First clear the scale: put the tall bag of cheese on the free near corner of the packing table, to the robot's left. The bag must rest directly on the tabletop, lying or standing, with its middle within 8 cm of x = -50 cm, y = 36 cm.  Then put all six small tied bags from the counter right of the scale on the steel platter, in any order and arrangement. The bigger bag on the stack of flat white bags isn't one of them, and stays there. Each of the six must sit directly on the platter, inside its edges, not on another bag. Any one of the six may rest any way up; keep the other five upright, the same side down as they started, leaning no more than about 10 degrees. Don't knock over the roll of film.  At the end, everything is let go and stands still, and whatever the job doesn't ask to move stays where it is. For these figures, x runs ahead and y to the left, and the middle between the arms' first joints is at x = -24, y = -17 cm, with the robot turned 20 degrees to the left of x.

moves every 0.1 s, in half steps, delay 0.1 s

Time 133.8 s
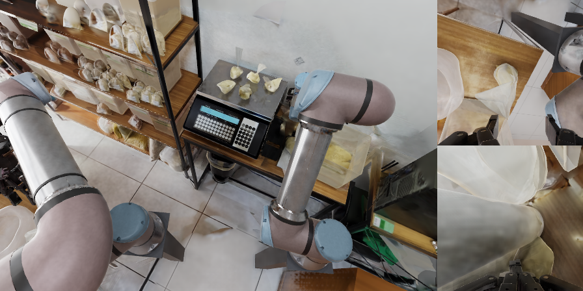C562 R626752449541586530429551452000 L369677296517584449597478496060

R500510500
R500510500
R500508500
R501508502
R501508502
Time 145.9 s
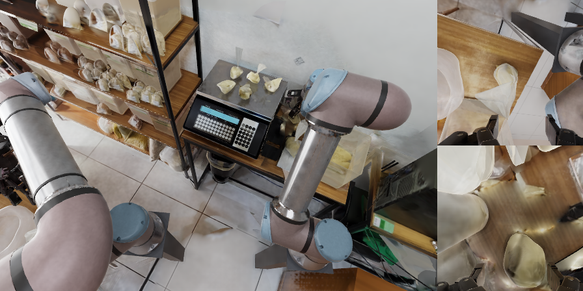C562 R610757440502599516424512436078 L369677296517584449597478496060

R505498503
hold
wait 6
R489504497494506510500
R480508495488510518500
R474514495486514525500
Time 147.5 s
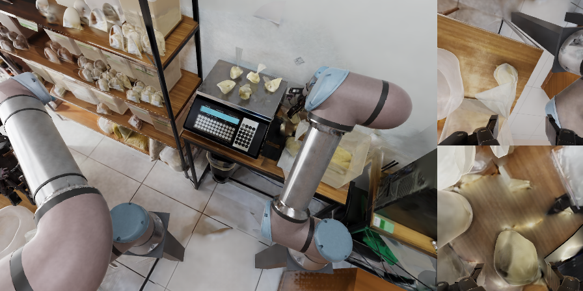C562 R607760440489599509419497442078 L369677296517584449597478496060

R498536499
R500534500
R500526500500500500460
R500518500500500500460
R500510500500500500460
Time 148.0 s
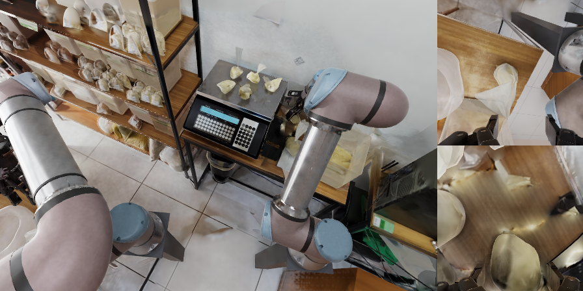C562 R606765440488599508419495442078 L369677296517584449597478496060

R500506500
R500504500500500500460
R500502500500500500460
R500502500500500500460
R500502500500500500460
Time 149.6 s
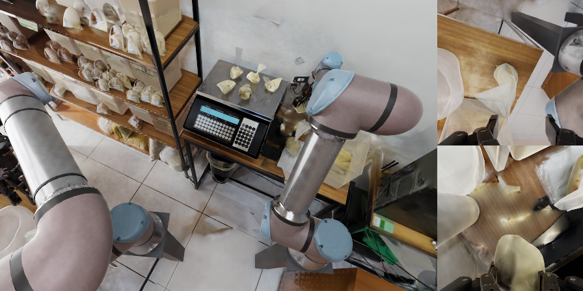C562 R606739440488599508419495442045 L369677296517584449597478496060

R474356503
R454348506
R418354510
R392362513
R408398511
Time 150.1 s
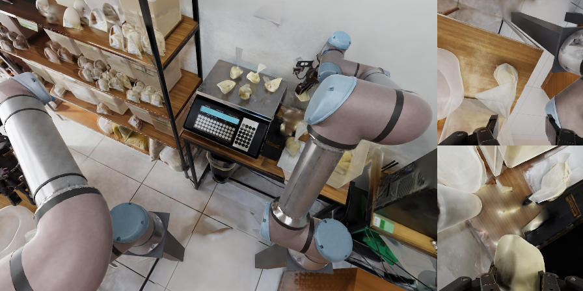C562 R602718441488599508419495442045 L369677296517584449597478496060

R431430506
R459458503
R478476502
R488486501
R494490500
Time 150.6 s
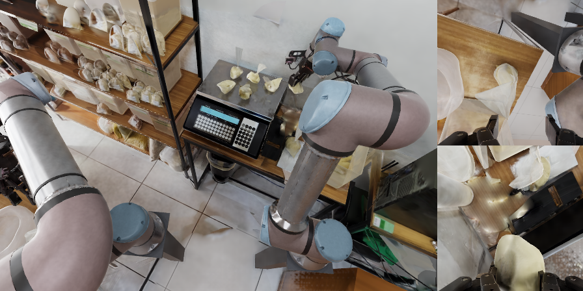C562 R592708442488599508419495442045 L369677296517584449597478496060

R496494501
hold
hold
hold
hold
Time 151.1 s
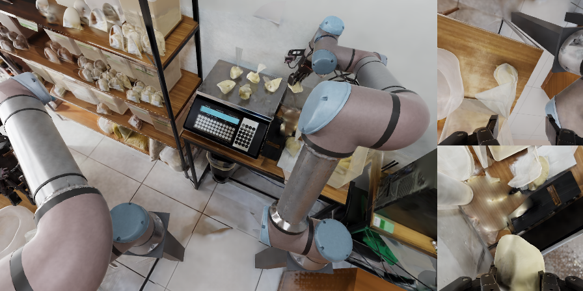C562 R591707442488599508419495442045 L369677296517584449597478496060

hold
R499502498500504500490
R491504496500510500490
R478504494499518498490
R461508488498530499490
R446508484498540499490
R432510479498552499490
R421510476498560499490
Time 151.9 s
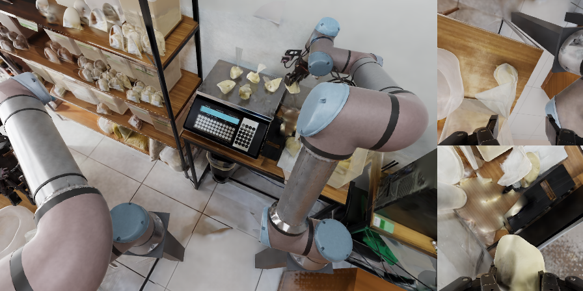C562 R587707441490599509412495452045 L369677296517584449597478496060

R413512472499568498490
R410512469499572498490
R407512465499574498490
R409510465502572499490
R413510464502570499490
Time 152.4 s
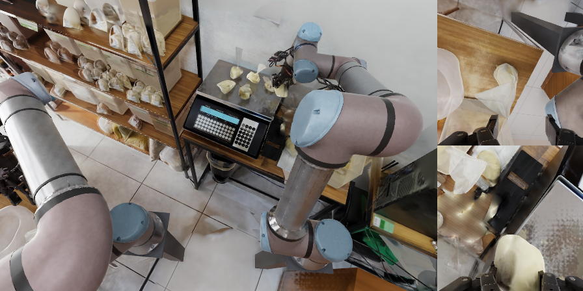C562 R575709437495599511401496485045 L369677296517584449597478496060

R422510465504564501490
R431508467502558501490
R445508472502548501490
R459506478502536501490
R473504485502522499490
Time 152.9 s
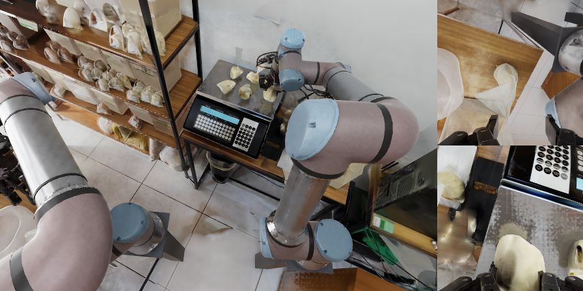C562 R564710432498599514402496517044 L369677296517584449597478496060

R485502490500512500490
R492502494
R495502495
R497502497
hold
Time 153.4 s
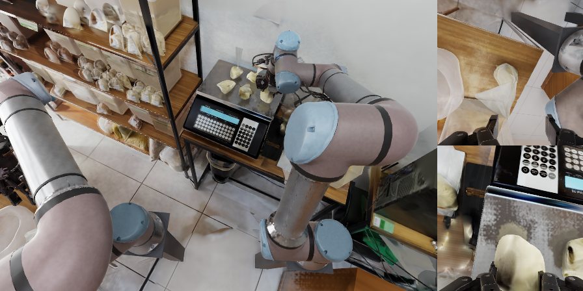C562 R561710431499599515403496525044 L369677296517584449597478496060

hold
R499510498
R499518498
R499526498
R500532500
R500536500
R500536500
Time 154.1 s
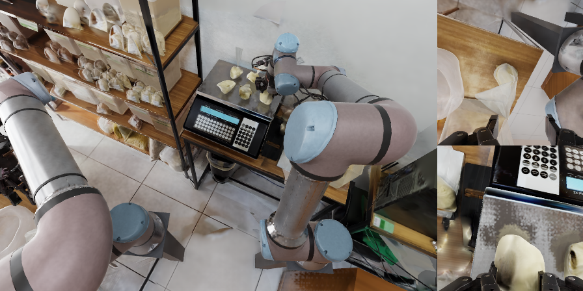C562 R561713430499599514403496525044 L369677296517584449597478496060

R500532500
R500528500
R500520500500500500527
R501514502500500500527
R501510502500500500527
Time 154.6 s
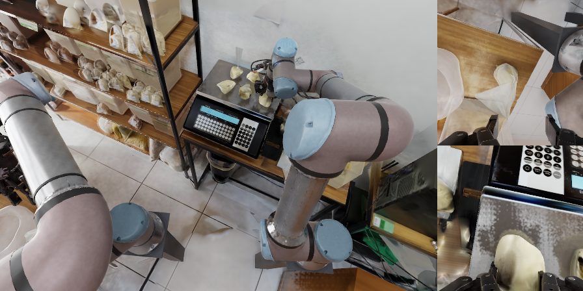C562 R561717430499599514403496525044 L369677296517584449597478496060

R501506502500500500527
R501506502500500500527
R500504500500500500514
R500490500
R500474500
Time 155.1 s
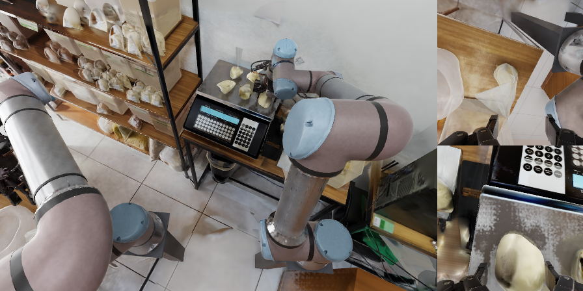C562 R561718430499599514403496525071 L369677296517584449597478496060

R512444484
R523414471
R543398447
R560394425
R572396408
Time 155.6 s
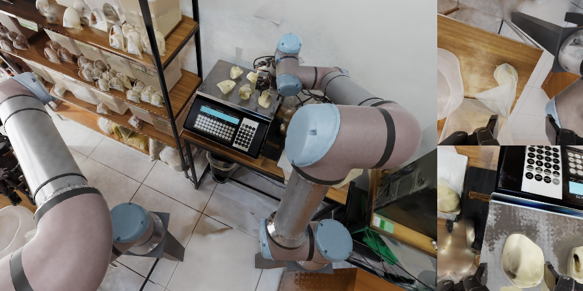C562 R563709427500599514403496525071 L369677296517584449597478496060

R580398397
R582398392
R584400390
R564424416
R544448442
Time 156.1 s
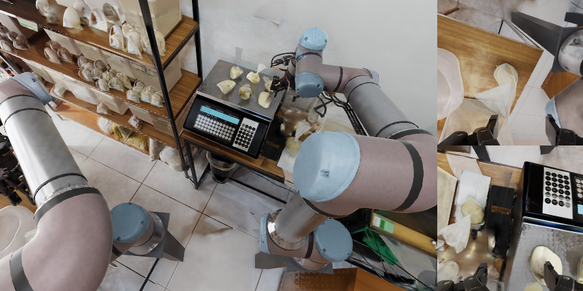C562 R575694412500599514403496525071 L369677296517584449597478496060

R524470466
R512484482
R504492493
hold
R497502505
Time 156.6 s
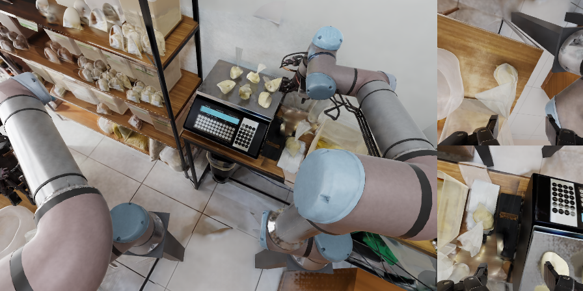C562 R580689406499599514403496525071 L369677296517584449597478496060

R496504507
R496504507
R496504507
R497502505
R499502504
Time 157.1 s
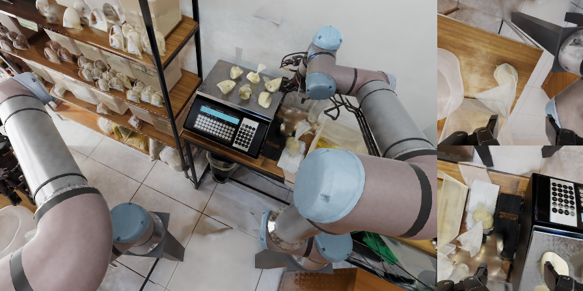C562 R579689406499599514403496525071 L369677296517584449597478496060

R501500502
hold
hold
hold
hold
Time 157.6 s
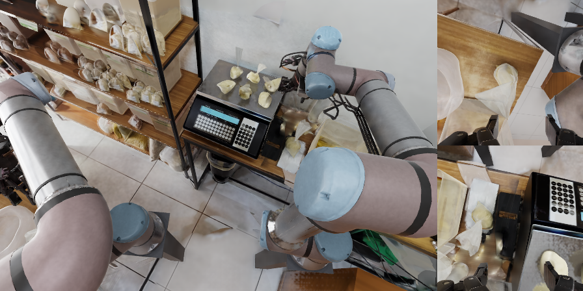C562 R579689407499599514403496525071 L369677296517584449597478496060

hold
hold
hold
hold
hold
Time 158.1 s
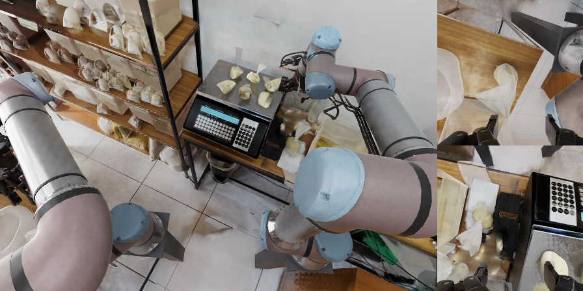C562 R579689407499599514403496525071 L369677296517584449597478496060

hold
hold
hold
hold
hold
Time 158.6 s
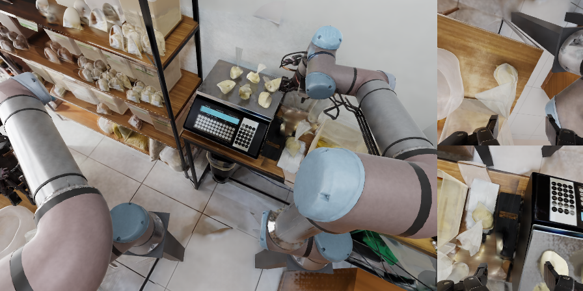C562 R579689407499599514403496525071 L369677296517584449597478496060

done
